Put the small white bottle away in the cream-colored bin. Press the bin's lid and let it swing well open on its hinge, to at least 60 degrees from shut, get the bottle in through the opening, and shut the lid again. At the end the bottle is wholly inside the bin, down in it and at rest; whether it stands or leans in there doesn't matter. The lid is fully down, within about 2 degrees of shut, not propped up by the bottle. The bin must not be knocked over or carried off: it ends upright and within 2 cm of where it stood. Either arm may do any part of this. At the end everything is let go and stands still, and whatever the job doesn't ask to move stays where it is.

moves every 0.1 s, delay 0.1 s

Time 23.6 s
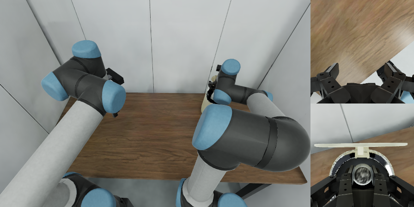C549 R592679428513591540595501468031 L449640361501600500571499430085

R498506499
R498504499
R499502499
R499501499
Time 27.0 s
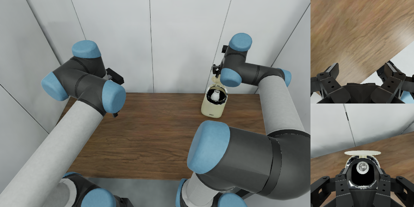C549 R590648424513591539595500469046 L449640361501600500571499430085

R501497500
hold
hold
hold
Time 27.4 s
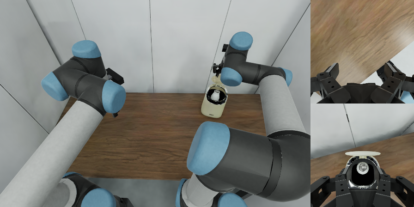C549 R590647424513591540595500469046 L449640361501600500571499430085

hold
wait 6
R502498507500500500460
R504495514500500500460
R509492530500501500460
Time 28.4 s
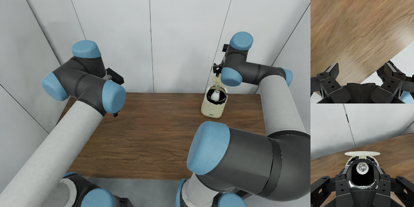C549 R590647424513591540595500469046 L449640361501600500571499430085

R513489544
R513496546500500500467
R512502543500500500482
R507515529500500500493
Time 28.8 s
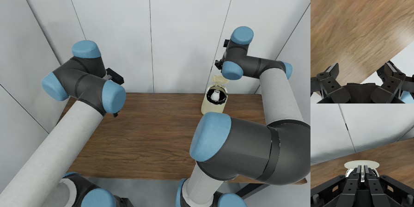C549 R593645433513591540595500469007 L449640361501600500571499430085

R503526515500500500493
R497528495
R492527479
R486529462
